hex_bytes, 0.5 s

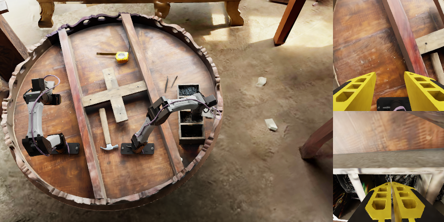R 178 1590 759, 0 99 11, 0 11 -99, 1. L -645 1450 802, 0 89 45, 100 0 -1, 49. Camera 1670, 0 89 45, 100 0 0

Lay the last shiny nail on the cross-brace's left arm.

8027AC5497FF8017FFFFF800800800800800800796
